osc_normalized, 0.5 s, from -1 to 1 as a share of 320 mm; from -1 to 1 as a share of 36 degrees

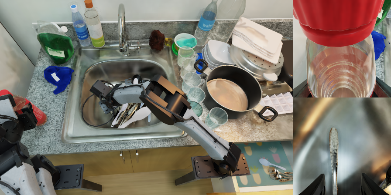R 342 130 -97, 34 20 -92, 54 -84 2, 40. L 216 403 151, 89 24 -39, 26 -97 1, 57. Camera -87 5 733, 48 -7 -87, -7 -100 4

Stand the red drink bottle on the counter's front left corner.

[-0.006, 0.016, -0.046, 0.000, 0.000, 0.000, 0.18, 0.000, -0.002, -0.006, 0.001, -0.002, -0.001, 0.04]
